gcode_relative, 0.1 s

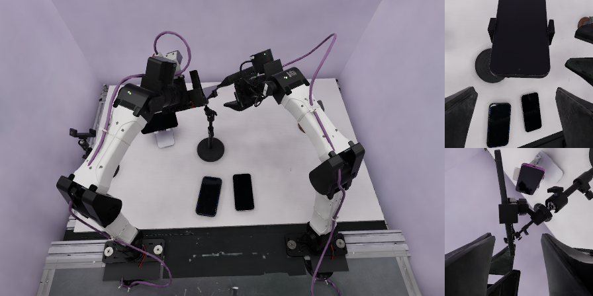R 408 -17 314, 52 52 -68, -62 -31 -72, 52. L 369 89 325, 69 -35 -63, -11 -92 39, 87. Camera -185 7 963, 52 -1 -85, -3 -100 -1

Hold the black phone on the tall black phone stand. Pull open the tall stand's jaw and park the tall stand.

T1 G91 G1 X0.0 Y-0.2 Z0.3 A-0.1 B-0.1 C0.0 S51.9
T2 G91 G1 X0.0 Y0.0 Z0.0 A0.0 B0.0 C0.0 S86.6
